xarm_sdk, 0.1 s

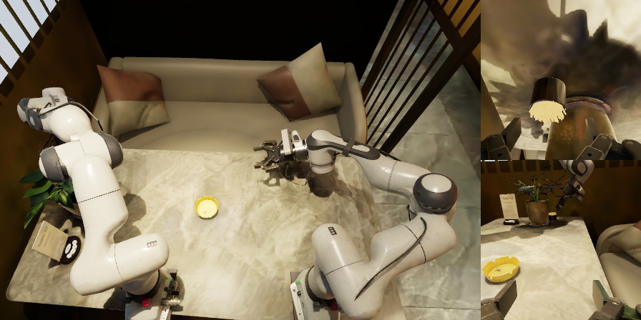R 502 -72 138, -3 97 -25, 100 3 -1, 88. L 443 720 87, -63 -10 -77, 16 -99 1, 79. Camera -177 -13 1165, 54 0 -84, 2 -100 1
right.set_servo_cartesian([501.6, -71.6, 138.4, -177.5, -75.2, 89.3])
right.set_gripper_position(850)
left.set_servo_cartesian([443.1, 719.8, 86.7, 179.6, 39.5, 8.7])
left.set_gripper_position(767)

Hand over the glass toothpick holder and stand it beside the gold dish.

right.set_servo_cartesian([504.0, -67.8, 143.3, -179.2, -77.1, 91.0])
left.set_servo_cartesian([442.2, 723.3, 89.6, 180.0, 40.2, 7.8])
left.set_gripper_position(773)
